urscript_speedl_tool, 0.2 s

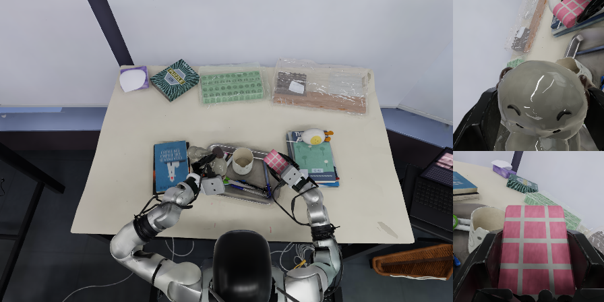R 142 895 420, -63 8 77, 70 -38 61, 50. L -42 801 361, 61 36 70, 25 75 -61, 62. Camera 1052, -2 89 45, 100 2 0

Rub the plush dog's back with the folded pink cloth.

speedl(in_tool([-0.067, 0.062, -0.034, -0.45, -0.37, 0.35]), a=5) # right
rq_move(233) # right
speedl(in_tool([-0.099, -0.017, -0.007, 0.45, -0.19, -0.55]), a=5) # left
rq_move(183) # left
